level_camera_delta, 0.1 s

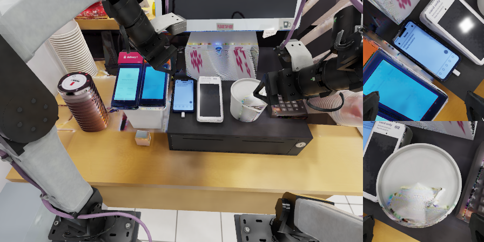R 216 331 351, -32 77 56, 93 14 33, 82. L -57 303 439, 35 91 23, 56 -1 -83, 83. Camera 561, -2 79 62, 100 2 0

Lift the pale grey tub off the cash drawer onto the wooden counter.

R497499500512490502501 L541503501503519496499
